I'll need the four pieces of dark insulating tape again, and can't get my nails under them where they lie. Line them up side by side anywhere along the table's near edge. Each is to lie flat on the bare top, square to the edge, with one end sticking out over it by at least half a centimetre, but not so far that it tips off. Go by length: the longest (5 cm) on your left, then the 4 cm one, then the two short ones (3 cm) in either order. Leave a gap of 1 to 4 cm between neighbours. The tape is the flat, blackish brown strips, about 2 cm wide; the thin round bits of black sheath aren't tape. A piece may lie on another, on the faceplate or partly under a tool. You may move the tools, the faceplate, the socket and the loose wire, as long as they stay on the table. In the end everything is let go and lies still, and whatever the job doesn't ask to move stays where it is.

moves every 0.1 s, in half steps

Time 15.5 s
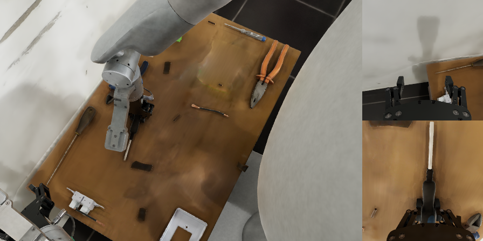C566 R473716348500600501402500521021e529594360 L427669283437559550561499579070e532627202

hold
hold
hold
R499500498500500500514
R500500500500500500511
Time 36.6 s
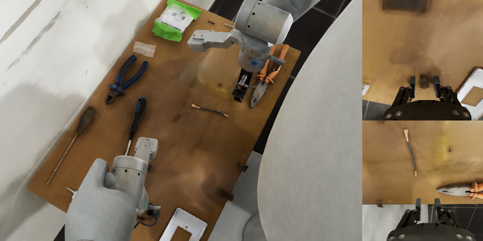C566 R537695353501600500548500588023e595590392 L479717287501600499599499485028e472600227

L500506500502500499487
L499504498500500500491
L495504496
L495502496500500503489e494490509
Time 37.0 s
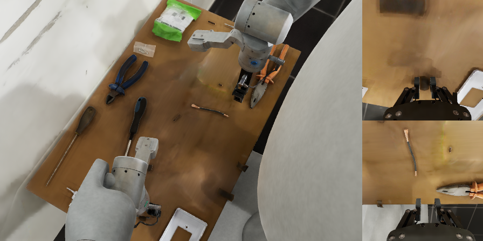C566 R537695353501600500548500588023e595590392 L480717287502600500599498485016e472600228

L495502496500500503490e493490510
L492502496500502503493
L493502497500500503493
L493502497500500503493
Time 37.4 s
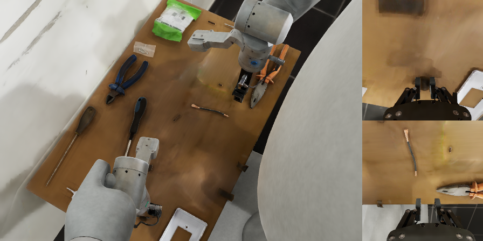C566 R537695353501600500548500588023e595590392 L480717287501600500599499485015e471599229

L493502497
L493502497
L493502497
L493502497
L493502497
L493502497
L493502497
L493502497
L493502497
L493502497
L493484497498500501507
L493466497
